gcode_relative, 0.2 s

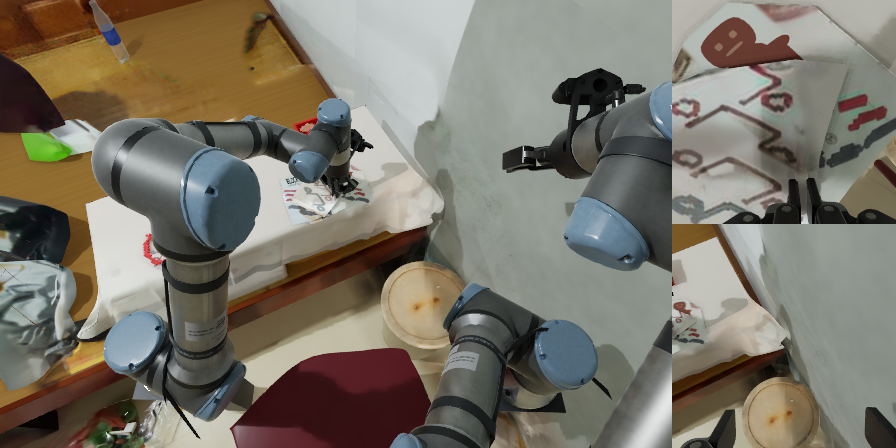R 265 -317 428, 48 3 -87, 1 -100 -3, 87. L 479 37 35, 0 0 -100, -49 -87 0, 9. Camera -169 0 963, 51 3 -86, 3 -100 -2

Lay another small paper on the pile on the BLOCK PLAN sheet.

T2 G91 G1 X0.0 Y0.0 Z0.0 A0.0 B0.0 C0.0 S3.8
